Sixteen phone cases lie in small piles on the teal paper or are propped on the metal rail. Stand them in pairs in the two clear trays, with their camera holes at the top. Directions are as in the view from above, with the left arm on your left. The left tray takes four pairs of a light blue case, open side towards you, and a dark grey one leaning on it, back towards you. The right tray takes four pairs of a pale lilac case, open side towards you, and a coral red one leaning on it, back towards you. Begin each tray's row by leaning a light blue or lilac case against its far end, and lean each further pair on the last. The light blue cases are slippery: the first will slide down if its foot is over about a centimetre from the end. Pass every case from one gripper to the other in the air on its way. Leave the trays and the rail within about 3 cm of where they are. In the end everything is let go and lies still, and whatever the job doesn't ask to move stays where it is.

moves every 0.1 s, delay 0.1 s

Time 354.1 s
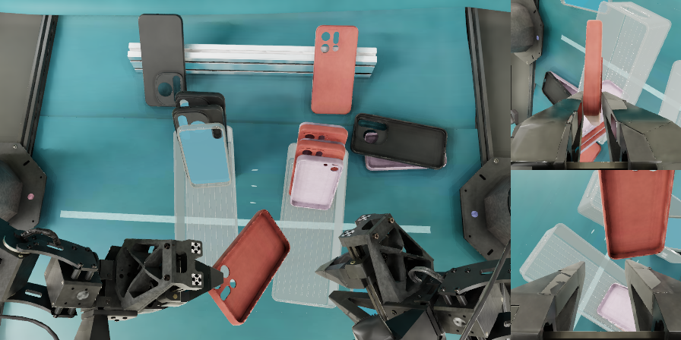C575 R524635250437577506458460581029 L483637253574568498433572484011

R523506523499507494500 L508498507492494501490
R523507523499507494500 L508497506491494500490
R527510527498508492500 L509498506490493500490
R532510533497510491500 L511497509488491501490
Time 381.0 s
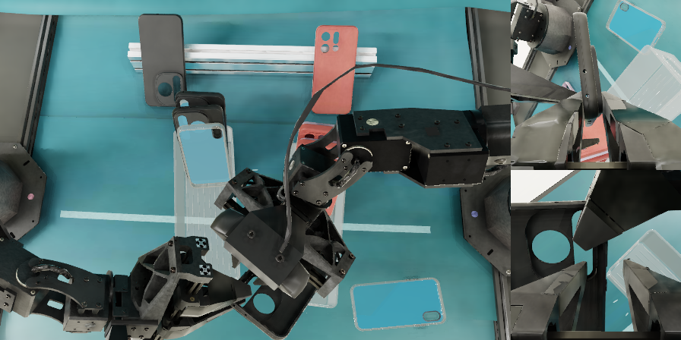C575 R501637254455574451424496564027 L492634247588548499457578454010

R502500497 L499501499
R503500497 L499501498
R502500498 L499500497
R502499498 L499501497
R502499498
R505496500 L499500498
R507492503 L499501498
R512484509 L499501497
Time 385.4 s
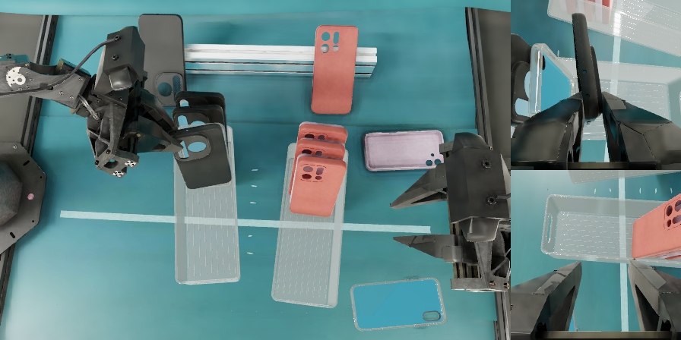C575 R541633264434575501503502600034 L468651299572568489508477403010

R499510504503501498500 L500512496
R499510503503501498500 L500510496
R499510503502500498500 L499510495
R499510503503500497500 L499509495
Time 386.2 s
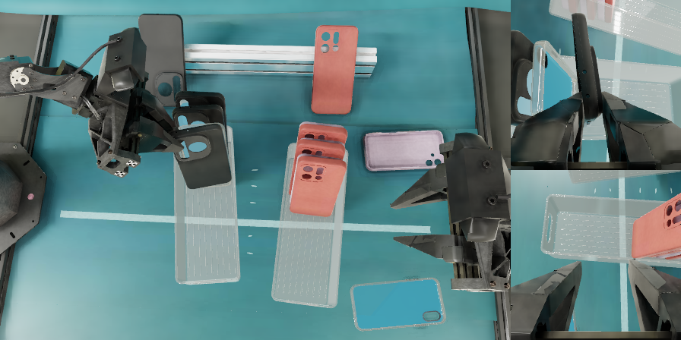C575 R541633264434575501503502600034 L468652300572568489508476403010

R498510503502501497500 L499508494
R498510503503501497500 L499509494
R499510504503500497500 L499508494
R498509504503500498500 L499508494
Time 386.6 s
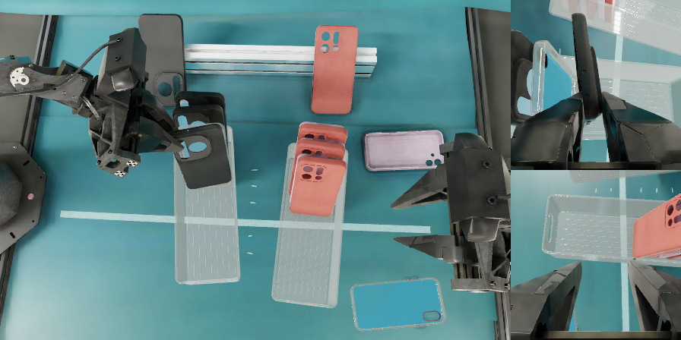C575 R541633264434575501503502600034 L468652300572568489508476403010

R498509504503501498500 L500509494
R498510504503501498500 L500509494
R498509504503501498500 L499509495
R499510504503501497500 L499509495
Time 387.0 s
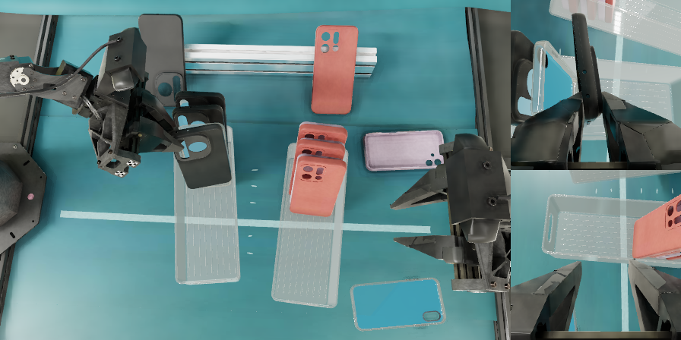C575 R541633264434575501503502600034 L468652300572568489508476403010

R499510504503501497500 L499509494
R499510504503501497500 L499509495
R499510504502501498500 L499509494
R498509504502501498500 L500508495
R498510504503501497500 L499509494
R499510504503501497500 L499509495
R499510504503501497500 L499509494
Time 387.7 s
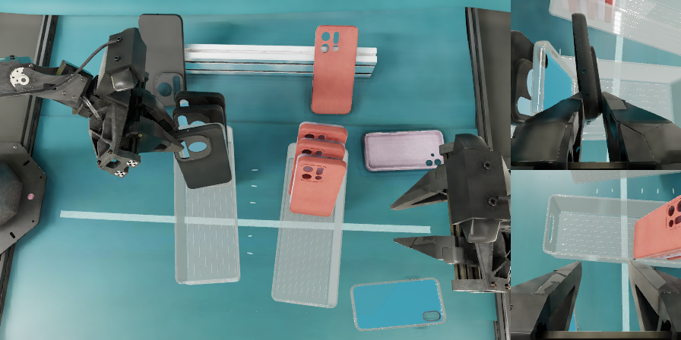C575 R541633263434575500503502600034 L468652300572568489508476403010

R499510505503501498500 L499509495
R498509505503501498500 L499509494
R498510505503501497500 L499506492498503501490
R498510505503501497500 L499504489496506501490
R499510504503501497500 L498502486494508501490
R499509505503501498500 L498499485493510500490
R498509504503501498500 L500501491494507499490
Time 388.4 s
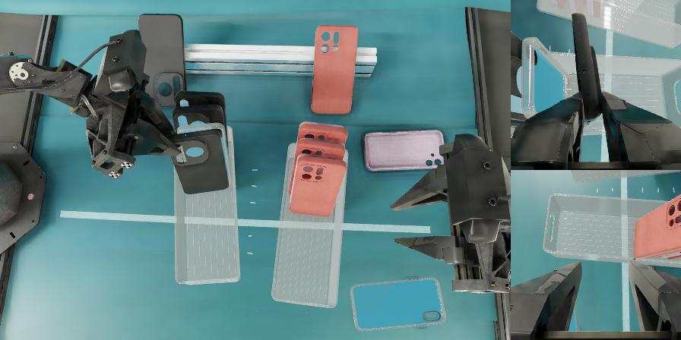C575 R541633263434575500503502600034 L467651298571568483502473404010

R498509505503501498500 L501505496496504500490
R498510505503501498500 L502509500497502500490
R498510505503501498500 L502508498
R499510504503501497500 L501509498
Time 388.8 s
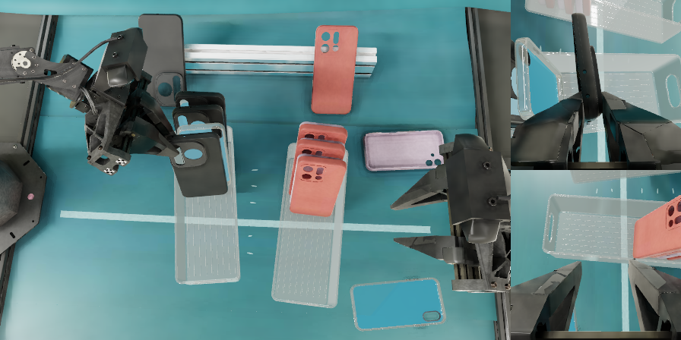C575 R541633263434575500503502600034 L467651298571566478497471404010

R499510504503502497500 L500510499
R499510504503501497500 L500511498498501502490
R499510504503501498500 L499511496498501502490
R499509503503501498500 L500509494498501502490
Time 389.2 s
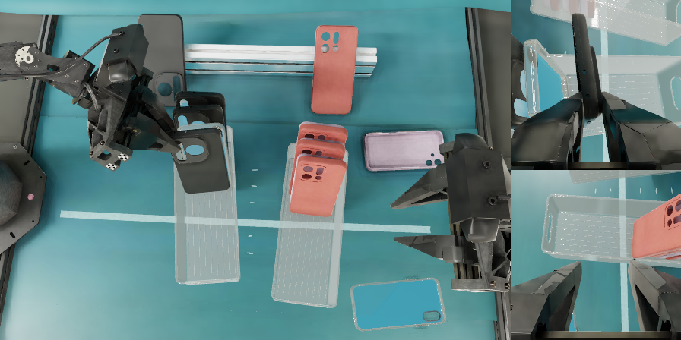C575 R541633264434575501503502600034 L467652300572566478497471404010

R498511504503501497500 L499509493498501502490
R499510503502501497500 L499509493497501502490
R499510503502501497500 L499509493497501502490
R499510504503501497500 L499509493497501502490
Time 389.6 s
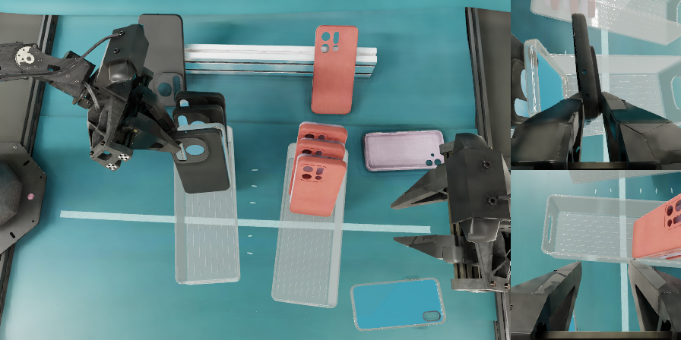C575 R541633264434575501503502600034 L467652300572566478497471404010

R498509504503501498500 L499508493498502502490
R498510504503501497500 L499509493498502502490
R498509504503501498500 L500508494498501502490
R498509504503501498500 L500508494
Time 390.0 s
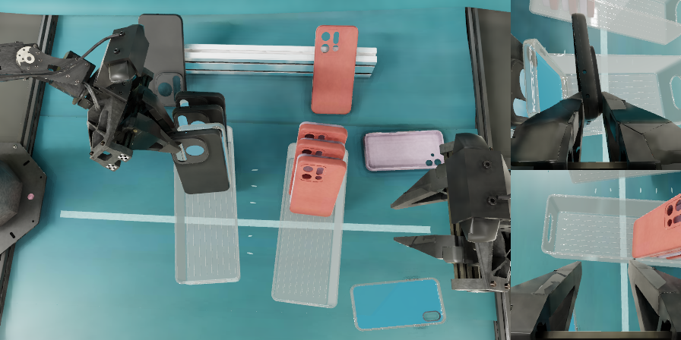C575 R541633264434575501503502600034 L467652299572566478497471404010

R499510504503501497500 L500508494498501502490
R499510504503501497500 L500508494498501502490
R499510504503501498500 L499508494
R498509503502500498500 L500507494498501502490
R498510504502501497500 L500507494497501502490
R499510504503501497500 L500507493497501502490
R499510504503501498500 L500507494
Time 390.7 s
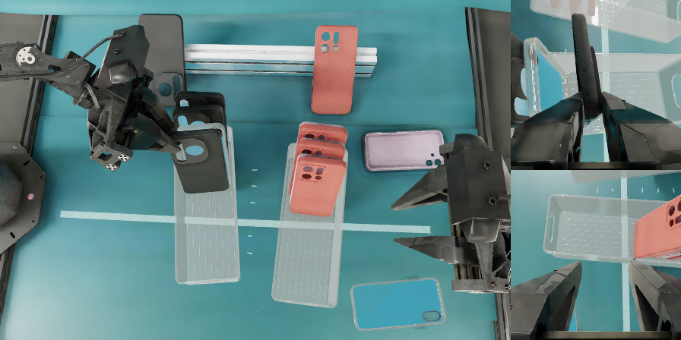C575 R541633263434575500503502600034 L467653300571566478497471404010

R499510505503501498500 L500506494
R498509504503501498500 L500507494
R499510504503501497500 L500506494
R498510504503501497500 L501506494
R498510504503501497500 L501506494
R499510504503501497500 L500506494
R499509505503501498500 L501506494
R499510504503501498500 L500507494
R498509504502501498500 L500508496497501501490
R498510504502501497500 L500510499497501501490
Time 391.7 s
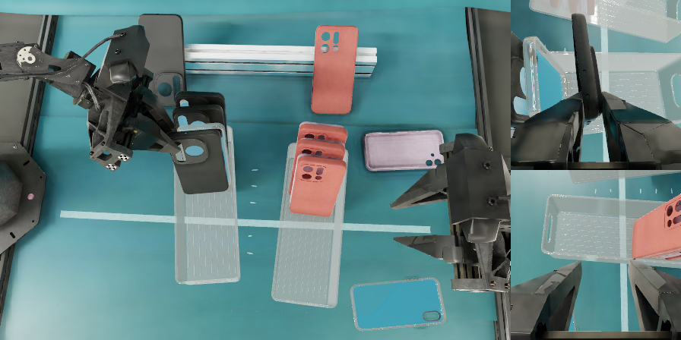C575 R541633264434575501503502600034 L467653300571566477497471404010

R499510504503501497500 L500510502497501501490
R498509504503501498500 L500511501497501502490
R499509504503501498500 L500510499497502502490
R498509505503501498500 L501508500497502501490
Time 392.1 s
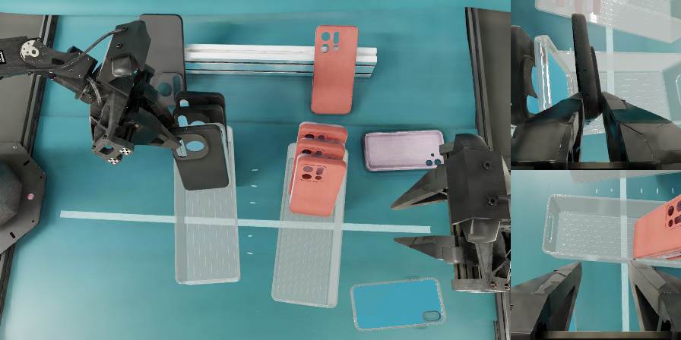C575 R541633263434575500503502600034 L467654302571566477497470405010

R498510504503501497500 L501508501497501501490
R498509504503501497500 L501507502
R499509504503501498500 L502505500
R499509504503501498500 L502507498
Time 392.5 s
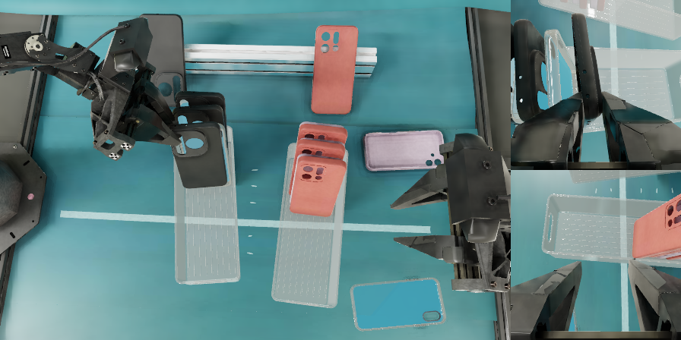C575 R541633264434575501503502600034 L466656304571566476497468405010

R498509504503501498500 L502508498
R498511503502501497500 L502509497
R499510504502501497500 L501510498
R498509503502501498500 L501511498
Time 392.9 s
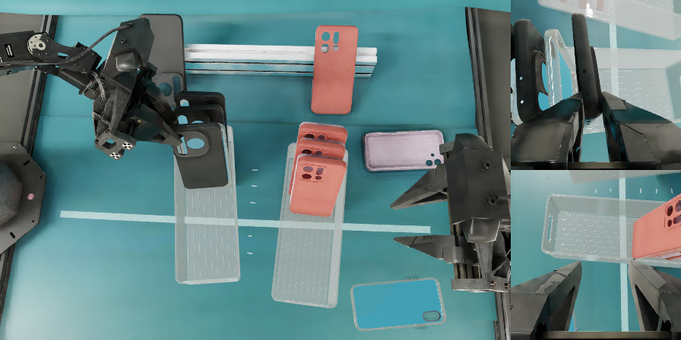C575 R541633264434575501503502600034 L467656304571566475496468405010

R499510504503501497500 L500512497
R498509504503501498500 L499513497
R498510505503501498500 L500500500500500500490
R498510505503501497500 L500500500
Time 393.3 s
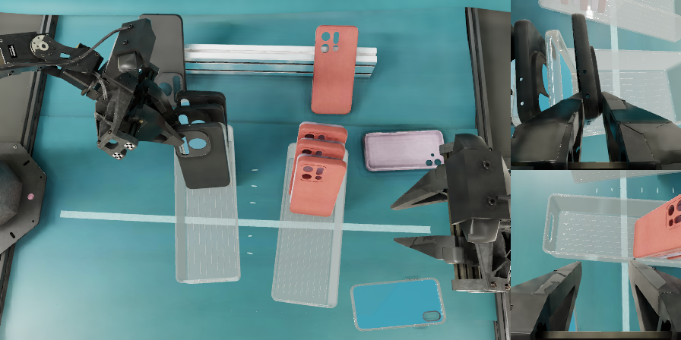C575 R541633263434575500503502600034 L467657304571565475496468405010

R498509504503501498500
R499509504503501498500 L501501498
R499510504503501497500 L501500498
R498510504503501497500 L501501498
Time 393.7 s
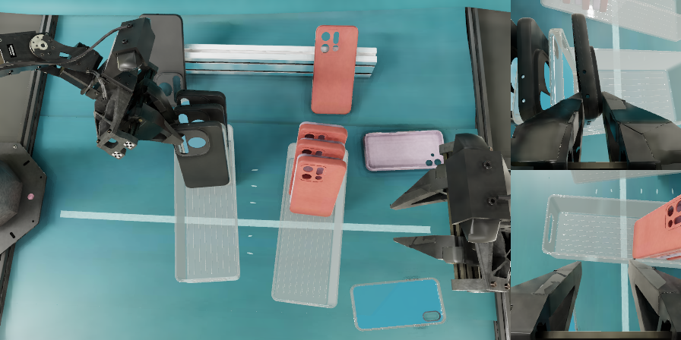C575 R541633264434575500503502600034 L467657304571566476497468405010

R499510504503501497500 L501500498
R499510504503501497500 L502500497
R498509505503501498500 L503500496
R499509504503501498500 L504502495
R499510504503501498500 L504503494
R498510504503501497500 L504504493
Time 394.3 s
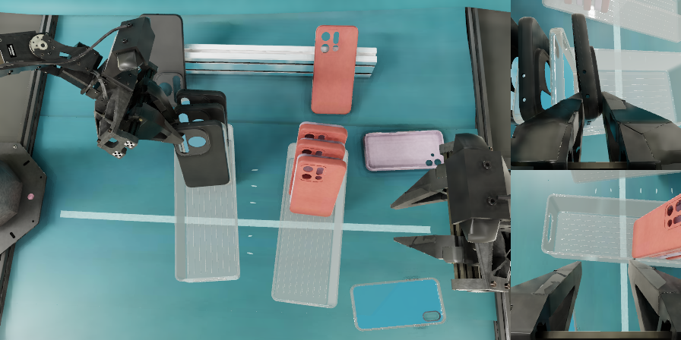C575 R541633264434575501503502600034 L467657305572566476498469405010

R498510504502501497500 L504506492
R498510504503501497500 L503508492
R499509504503501498500 L502509492
R499509504503501498500 L501510492
